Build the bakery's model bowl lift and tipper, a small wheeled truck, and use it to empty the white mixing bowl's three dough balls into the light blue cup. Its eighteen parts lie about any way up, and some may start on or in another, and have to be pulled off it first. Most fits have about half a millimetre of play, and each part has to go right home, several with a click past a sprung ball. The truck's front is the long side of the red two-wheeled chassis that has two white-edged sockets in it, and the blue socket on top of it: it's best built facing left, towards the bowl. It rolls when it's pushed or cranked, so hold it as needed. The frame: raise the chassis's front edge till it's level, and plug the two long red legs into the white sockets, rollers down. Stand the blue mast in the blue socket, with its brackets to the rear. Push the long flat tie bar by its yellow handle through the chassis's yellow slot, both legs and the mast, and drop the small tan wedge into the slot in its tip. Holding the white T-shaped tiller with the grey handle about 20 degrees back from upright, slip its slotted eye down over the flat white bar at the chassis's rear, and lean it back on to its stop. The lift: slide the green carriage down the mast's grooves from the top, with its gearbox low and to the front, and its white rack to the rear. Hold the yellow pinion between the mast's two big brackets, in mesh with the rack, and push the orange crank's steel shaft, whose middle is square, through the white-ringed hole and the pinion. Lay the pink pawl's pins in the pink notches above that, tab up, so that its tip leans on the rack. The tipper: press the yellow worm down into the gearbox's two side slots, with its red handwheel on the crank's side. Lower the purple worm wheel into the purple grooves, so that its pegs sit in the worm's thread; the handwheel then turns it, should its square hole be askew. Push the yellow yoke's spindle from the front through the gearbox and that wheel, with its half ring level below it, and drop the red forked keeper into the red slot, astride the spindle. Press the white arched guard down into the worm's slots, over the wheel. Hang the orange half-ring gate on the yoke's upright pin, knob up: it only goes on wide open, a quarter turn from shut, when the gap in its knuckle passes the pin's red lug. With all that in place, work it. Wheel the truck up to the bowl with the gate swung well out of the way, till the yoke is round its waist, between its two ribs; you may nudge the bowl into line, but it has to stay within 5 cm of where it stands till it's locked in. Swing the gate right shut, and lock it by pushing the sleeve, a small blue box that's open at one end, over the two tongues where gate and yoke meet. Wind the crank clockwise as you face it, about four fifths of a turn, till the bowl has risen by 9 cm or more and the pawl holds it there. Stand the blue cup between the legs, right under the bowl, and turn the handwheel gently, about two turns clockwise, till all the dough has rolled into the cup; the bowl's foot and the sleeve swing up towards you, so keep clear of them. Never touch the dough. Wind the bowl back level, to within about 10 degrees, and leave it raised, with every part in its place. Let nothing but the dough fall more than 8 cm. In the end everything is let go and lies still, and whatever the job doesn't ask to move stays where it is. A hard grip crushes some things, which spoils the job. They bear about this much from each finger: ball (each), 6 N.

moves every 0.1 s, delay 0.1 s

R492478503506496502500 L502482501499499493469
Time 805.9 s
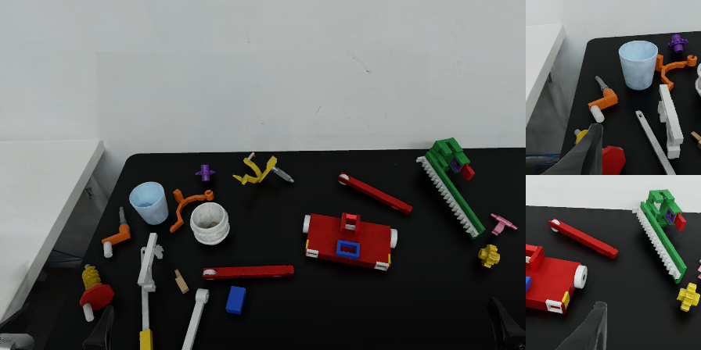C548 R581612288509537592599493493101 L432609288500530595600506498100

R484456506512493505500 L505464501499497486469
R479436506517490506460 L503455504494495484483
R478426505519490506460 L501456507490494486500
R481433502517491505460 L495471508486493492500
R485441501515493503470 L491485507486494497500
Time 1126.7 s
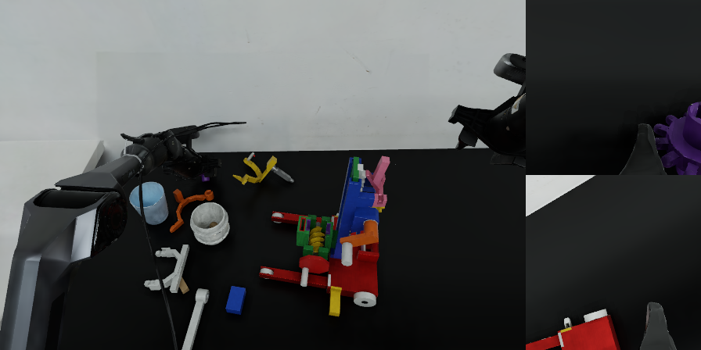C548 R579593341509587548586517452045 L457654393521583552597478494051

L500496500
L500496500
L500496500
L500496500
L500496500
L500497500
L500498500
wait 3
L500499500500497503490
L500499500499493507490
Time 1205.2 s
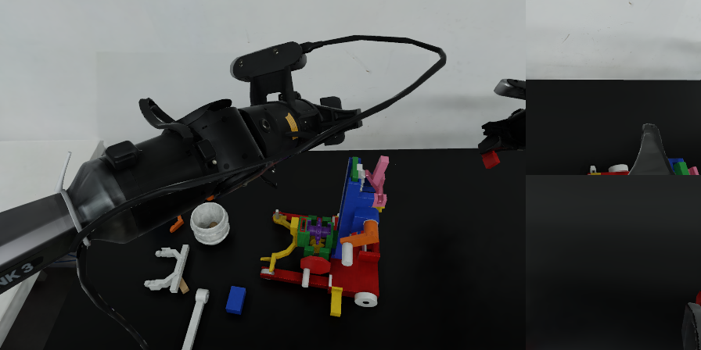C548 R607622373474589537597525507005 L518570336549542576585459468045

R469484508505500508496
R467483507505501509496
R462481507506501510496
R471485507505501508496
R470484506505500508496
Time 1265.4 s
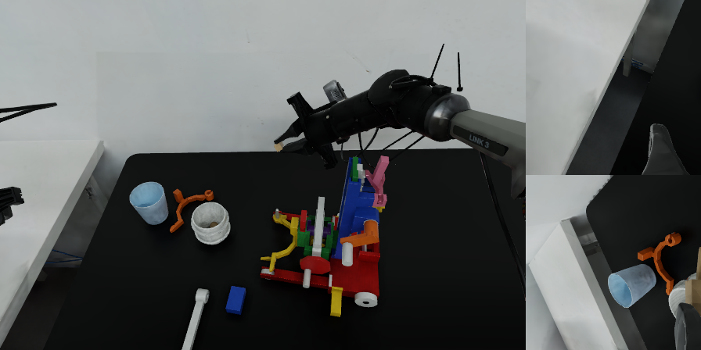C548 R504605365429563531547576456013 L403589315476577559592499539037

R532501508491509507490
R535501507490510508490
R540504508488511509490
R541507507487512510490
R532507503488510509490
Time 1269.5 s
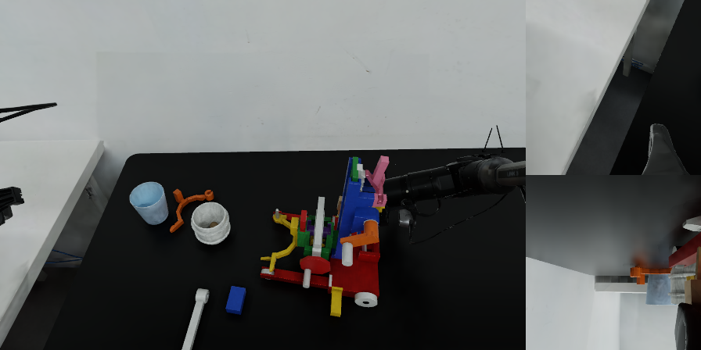C548 R537642357413545520479502402012 L403589315476577559592499539037

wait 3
R501503500500500501490
R502505500501499501490
R502505500
R502502499
R501500499
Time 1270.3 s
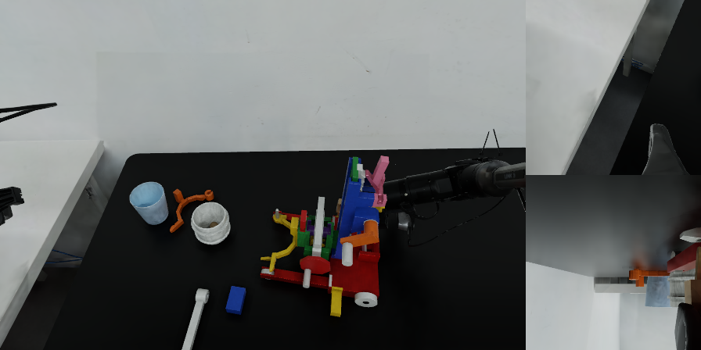C548 R537644357413545519479501402012 L403589315476577559592499539037

hold
hold
hold
R503499500
R504499500
R503499500
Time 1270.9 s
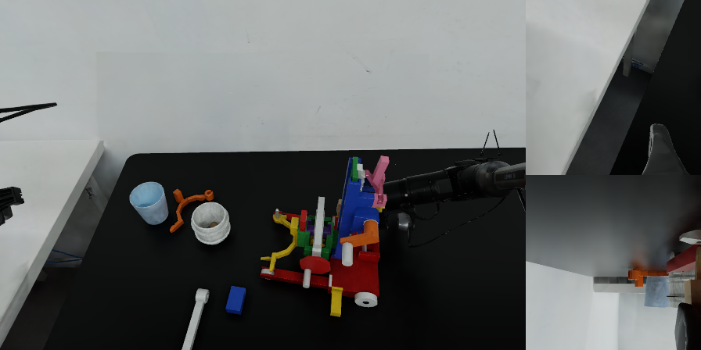C548 R537644357413544519479502402012 L403589315476577559592499539037

R502499500
hold
hold
hold
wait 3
R500501501
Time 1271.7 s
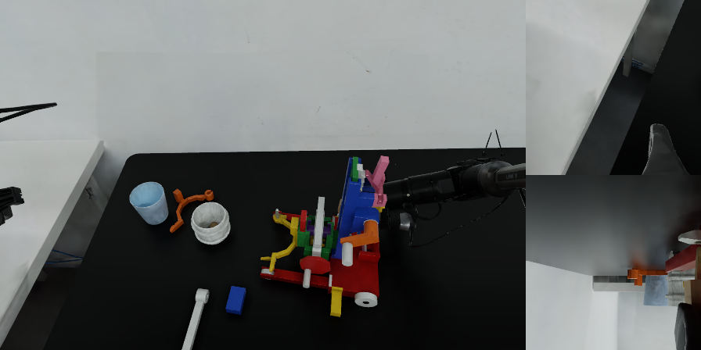C548 R538644357412544519480502402013 L403589315476577559592499539037

R500503501
R500503501
R501504501
R500504501
R500504501
R500505501
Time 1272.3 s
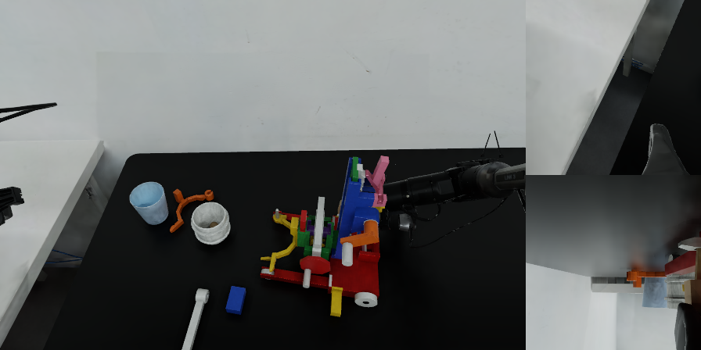C548 R538645357412544518480502402013 L403589315476577559592499539037

R500507501
R500508501
R499508501
R500509500
R500509500
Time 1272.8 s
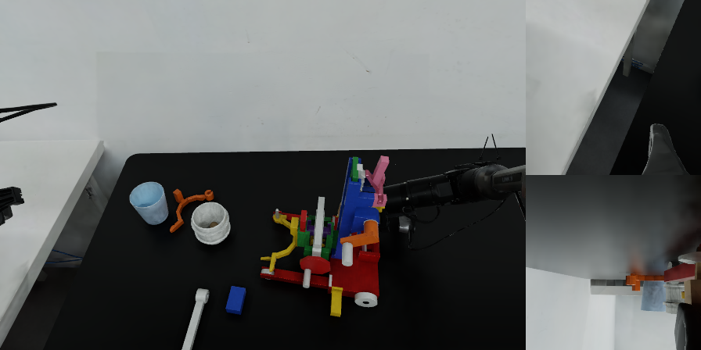C548 R538647357412544518481502402013 L403589315476577559592499539037

R501510500499502499490
R501510499498502499490
R501511499498502498490
R502514499498502498490
R502516498497502497490
R503518498497502497490
R503517498497502497490
R503517498498502497490
R502517498498502496490
R502517498498502496490
R502514499498502497490
R501511499498502498490
R501508499
R500506500499502499490
R500506500
R500506500
R500506500
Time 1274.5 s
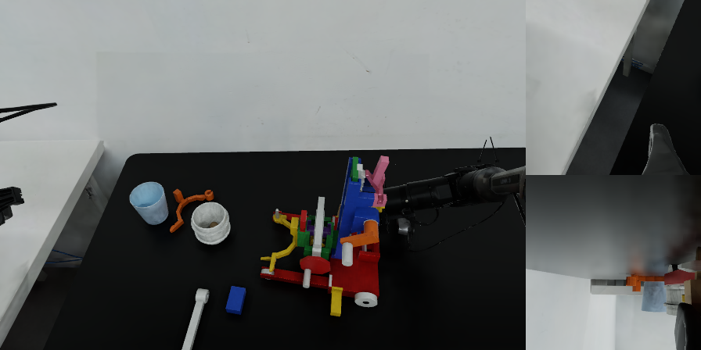C548 R538648357412543518481502402013 L403589315476577559592499539037

R500507500
R500507500
R501506500
R501506500
R501506500
R501505500
R501504500
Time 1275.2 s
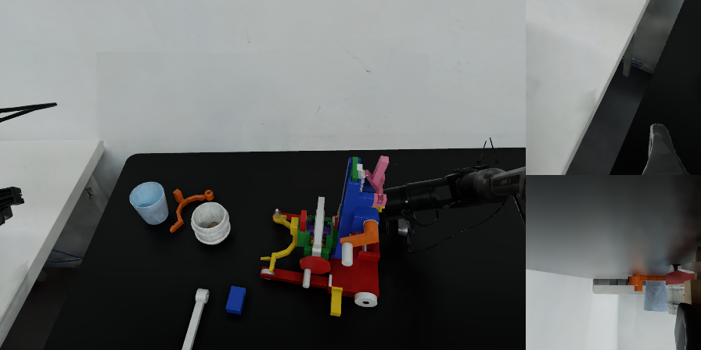C548 R538648357412543519480501402013 L403589315476577559592499539037

R501504500
R500501500500500500520
R499497500500500501520
R499496500500500501515
R497494497
R506490495
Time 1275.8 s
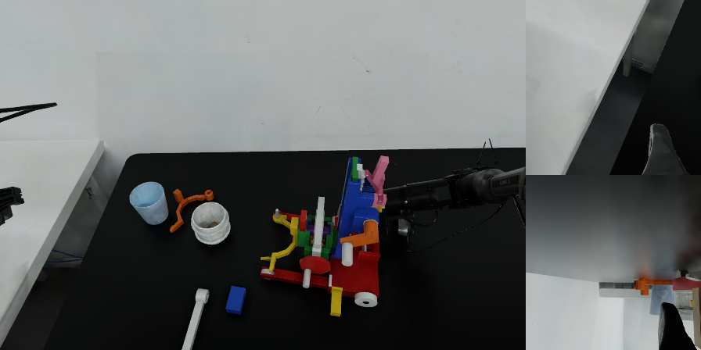C548 R539649358413544521477502403031 L403589315476577559592499539037

R515485493
R522481491500497502500
R527477491501497502500
R520464494508494500500
R511452498515490498500
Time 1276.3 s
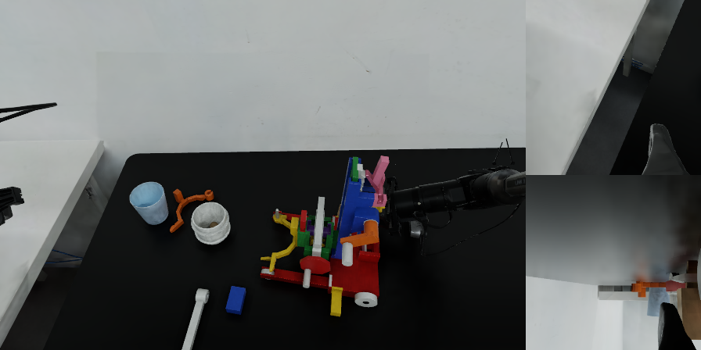C548 R546649356414546521478501403031 L403589315476577559592499539037

R502445500520487497509
R498445500522485496509
R497449499522485495505
R496451498522484495500
R494453498522484494500
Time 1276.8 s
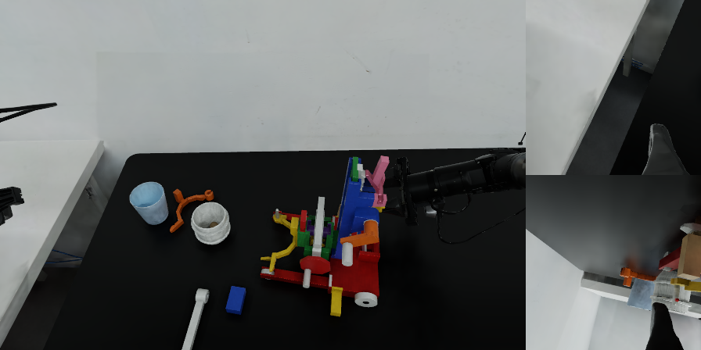C548 R548636356415549520492525403040 L403589315476577559592499539037

R492455498523483494500
R490457497522483494500
R490459497522483493500
R489461497522484493500
R489462498522484493500
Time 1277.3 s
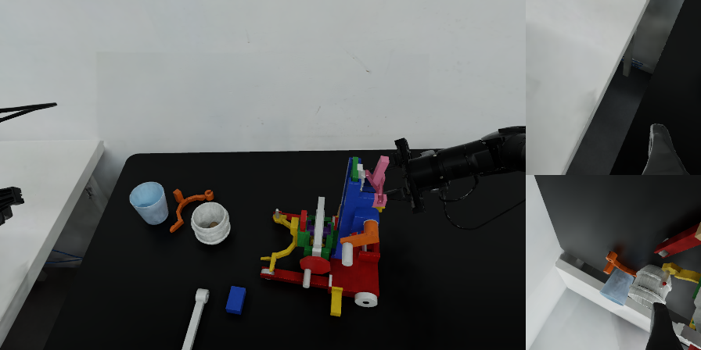C548 R546626355418554518513549414040 L403589315476577559592499539037

R489464499523484493500
R490465499523484492500
R490465499523484492500
R489465499522484492500
R489466500522484491500
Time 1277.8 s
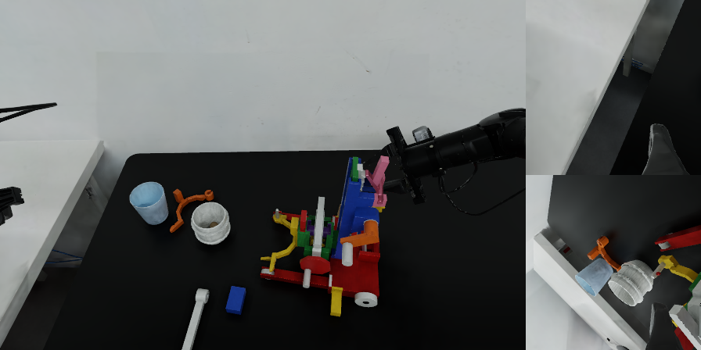C548 R543619354421559517535566433040 L403589315476577559592499539037

R488467499522484491500
R488468499523484492500
R488468499523484492500
R488468499522483492500
R488468499522483491500
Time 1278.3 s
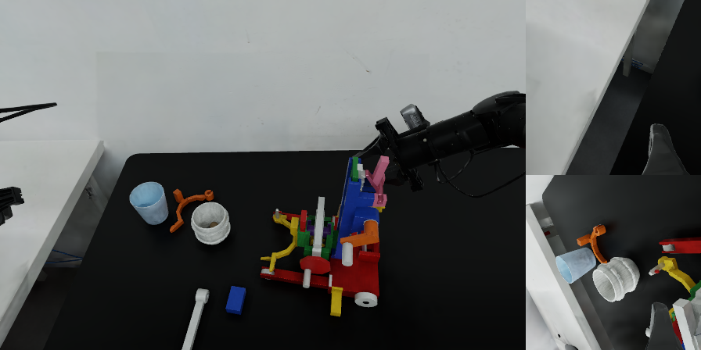C548 R539614354426564518554574460040 L403589315476577559592499539037

R487469499522483491500
R487469499522484492500
R487469499522484492500
R487469500522484492500
R487469500522483491500
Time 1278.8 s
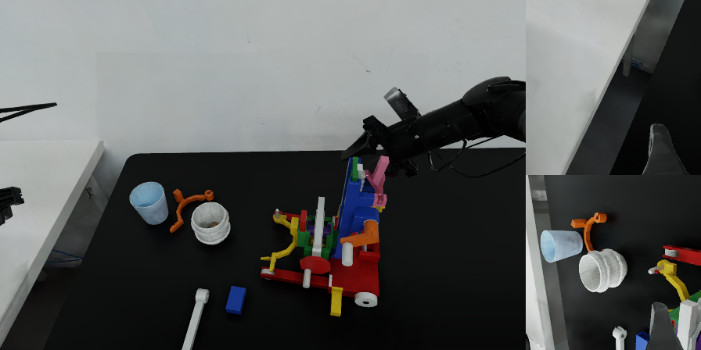C548 R534610353430569519569572491040 L403589315476577559592499539037

R487469499522483491500
R486469499522483492500
R486469499522484492500
R487470499521485492500
R488471499519486493500
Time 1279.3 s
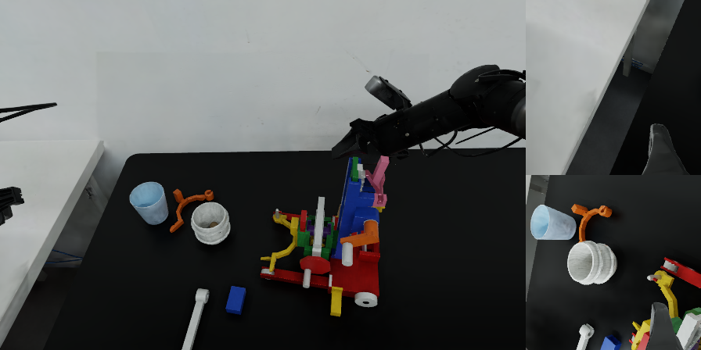C548 R530606353434572523575561523040 L403589315476577559592499539037

R490472499517488494500
R491473498515489495500
R491473498514489496500
R491473498514489496500
R492474498513491496500
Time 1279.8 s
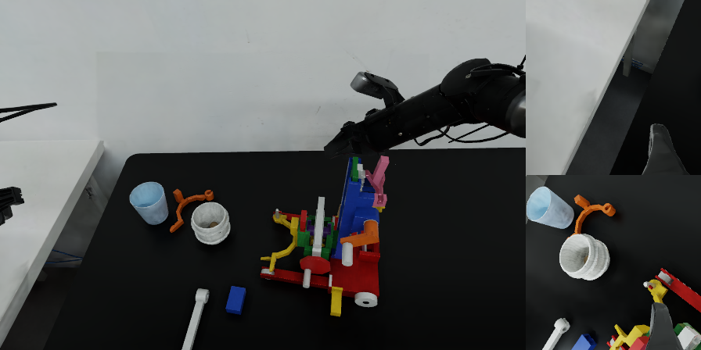C548 R526604353437573526575549543040 L403589315476577559592499539037

R494476498510494498500
R496477498507496500500
R498479498505497501500
R498479498504498501500
R498479498503498501500
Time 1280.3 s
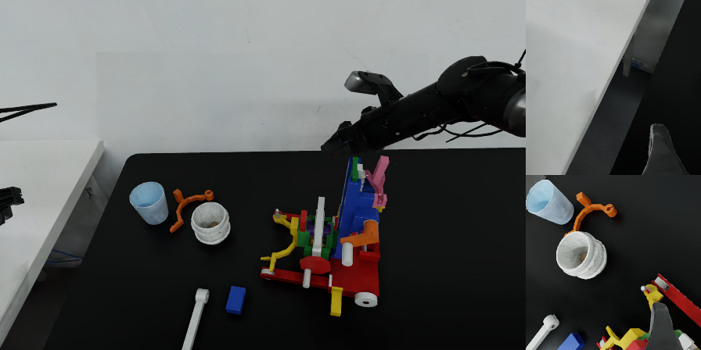C548 R525603353438574527574543551040 L403589315476577559592499539037

R498479498503499501500
R498482497
R498490496
R498496496
R499500497
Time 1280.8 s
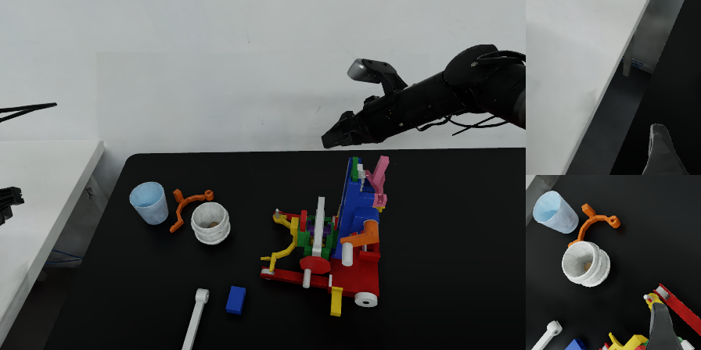C548 R525597354438572530574542553040 L403589315476577559592499539037

hold
hold
hold
hold
R496497500506495497500
R491494501512490494500
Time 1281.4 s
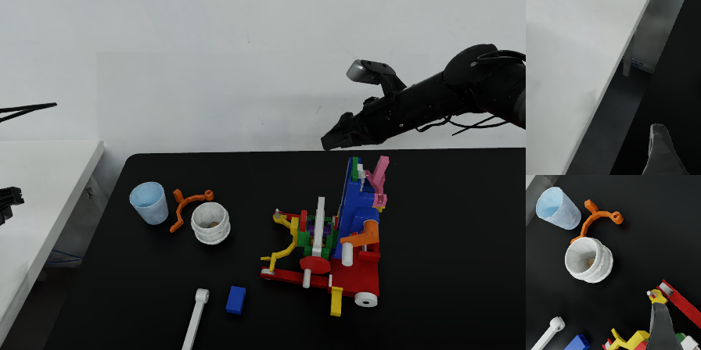C548 R525597353437572529573542553040 L403589315476577559592499539037

R488492501516487491500
R487490503519486491500
R488490504520486490500
R489490505520486490500
R488491505520486490500
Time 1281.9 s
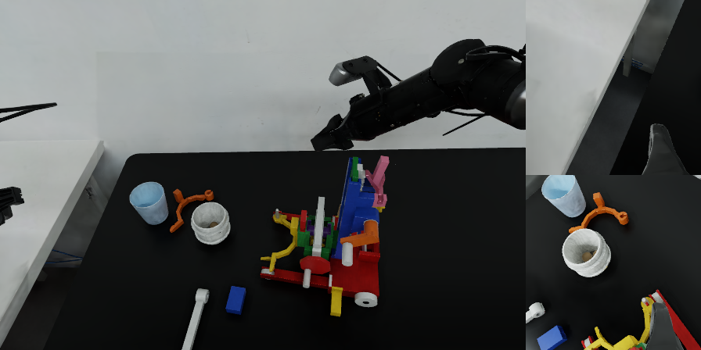C548 R520595352440573531565523573040 L403589315476577559592499539037

R488491505520487490500
R488491505520487490500
R488491506520487490500
R488491506520486490500
R488491506520486490500
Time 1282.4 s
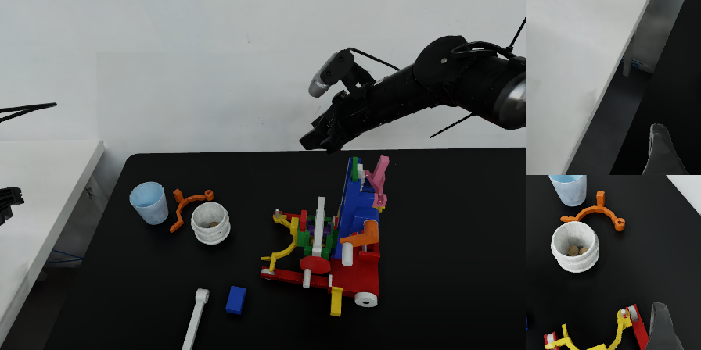C548 R515593352442573537550495587040 L403589315476577559592499539037

R487492505519486490500
R487493505519487489500
R487495505519487489500
R487496506519487489500
R487497506519487489500
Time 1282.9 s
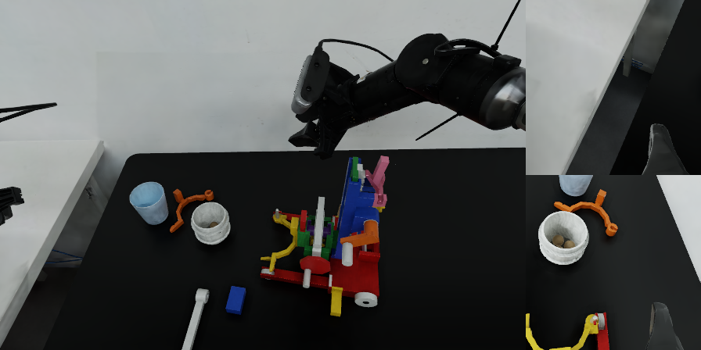C548 R509590352444571543528468590040 L403589315476577559592499539037

R486497506519487489500
R486500506518487489500
R486502507518487488500
R491504507512491492500 L494507512500502506500
R496505506507496495500 L489514524500504511500
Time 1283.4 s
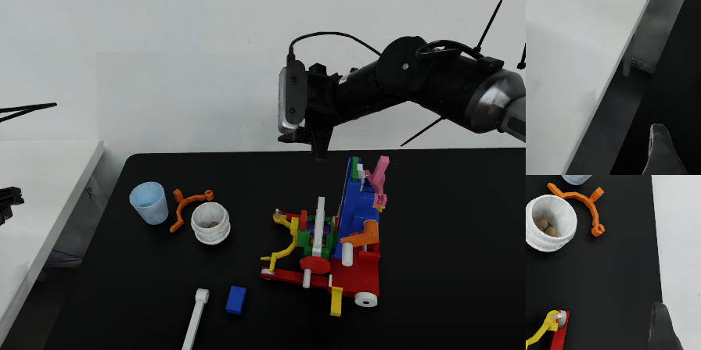C548 R504588353445569548504445583040 L403589315476577559592500539037

R499505506503499498500 L486517529500505513500
R500505506 L485522532499506514491
R499504506 L484524533500507514491
R499504505 L485523532500507514500
R500504504 L486526532501509512500
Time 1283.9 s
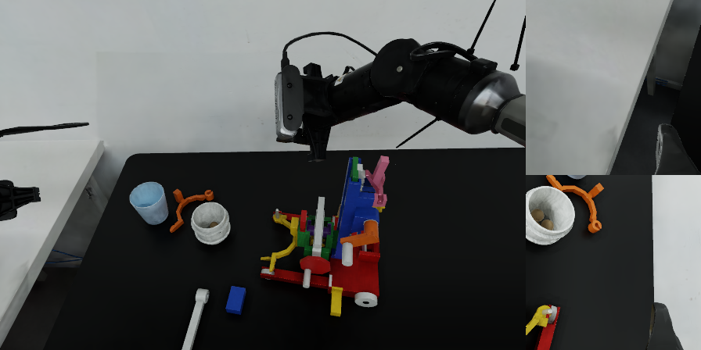C548 R504589354446568549500442581040 L397596326466572561593516532028

R500502502 L486529531501510511500
R500502501 L485532531501511511500
L489523521500507507500
L491526517500508504500
L491531517500509503500
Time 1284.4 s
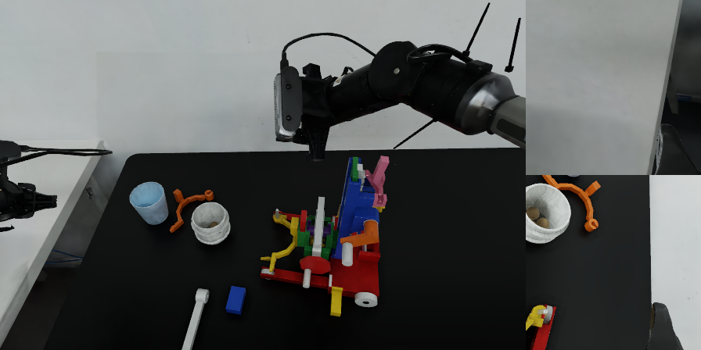C548 R504589355446568550500441581040 L392607337465566567593529521028

L490540519499511503500
L494530513499508502500
L500531511500510500500
L504535512501512498500
L506541513500514497500
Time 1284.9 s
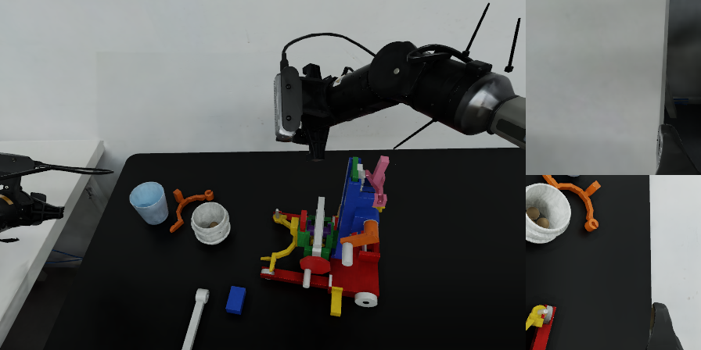C548 R504589355446568550500441581040 L389619342473565571595531508028

L513542512500516495500
L520541511501517494500
L521533509501515494500
L526530508501515493500
L530529507501516493500
